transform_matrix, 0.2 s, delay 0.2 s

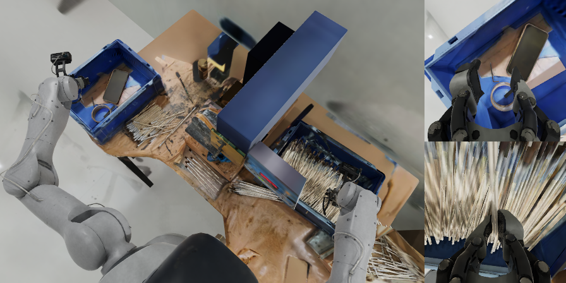R 621 -187 108, 22 6 -97, 27 -96 0, 8. L 269 859 178, 36 53 -77, 82 -57 0, 41. Camera 180 28 1205, 25 23 -94, 69 -72 0
right matrix: 0.938 0.270 0.217 0.621 0.263 -0.963 0.064 -0.187 0.226 -0.003 -0.974 0.108; gripper: 0.008
left matrix: 0.433 0.825 0.363 0.269 0.631 -0.565 0.531 0.859 0.644 -0.001 -0.765 0.178; gripper: 0.041

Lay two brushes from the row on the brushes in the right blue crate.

right matrix: 0.937 0.275 0.215 0.622 0.268 -0.962 0.060 -0.187 0.224 0.002 -0.975 0.101; gripper: 0.000
left matrix: 0.435 0.824 0.362 0.269 0.631 -0.566 0.531 0.859 0.643 -0.002 -0.766 0.178; gripper: 0.042
